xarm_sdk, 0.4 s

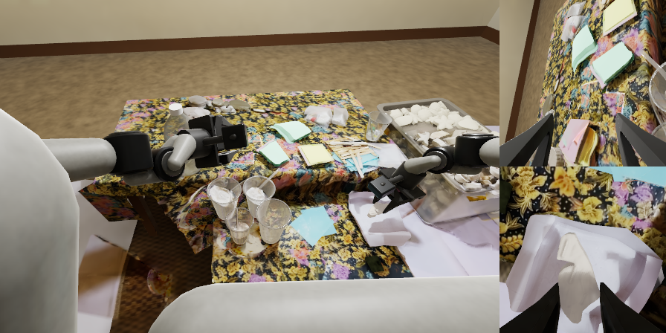R 440 -320 76, -11 25 -96, 92 40 0, 33. L 502 81 264, 65 -62 -45, -65 -14 -75, 53. Base. Camera 64 57 631, 69 -3 -72, -3 -100 1
right.set_servo_cartesian([439.6, -319.7, 76.4, 179.9, -15.6, 113.5])
right.set_gripper_position(309)
left.set_servo_cartesian([501.6, 81.0, 264.0, -120.9, -29.4, -117.4])
left.set_gripper_position(502)
base.move(0.0, 0.0, 0.0)

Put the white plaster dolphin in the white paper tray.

right.set_servo_cartesian([442.1, -324.3, 76.2, 179.6, -15.4, 114.2])
right.set_gripper_position(250)
left.set_servo_cartesian([501.7, 81.1, 264.0, -120.9, -29.3, -117.4])
left.set_gripper_position(513)
